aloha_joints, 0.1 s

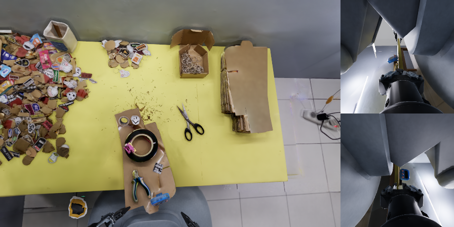R joints -102 68 7 56 -98 0 82, 43 -121 0, 77 64 0, 0 1 100, 22. L joints 63 -45 61 -63 62 15 -77, 84 84 4, 50 -87 0, 1 0 -100, 3. Camera 306 3 703, 18 -12 -98, -3 -99 11
[1.103, -0.794, 1.067, -1.103, 1.077, 0.262, -1.341, 0.02, -1.777, 1.186, 0.122, 0.984, -1.717, 0.007, 1.432, 0.22]

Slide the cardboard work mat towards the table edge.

[1.139, -0.807, 1.033, -1.120, 1.092, 0.272, -1.314, 0.00, -1.777, 1.186, 0.122, 0.984, -1.717, 0.007, 1.432, 0.21]
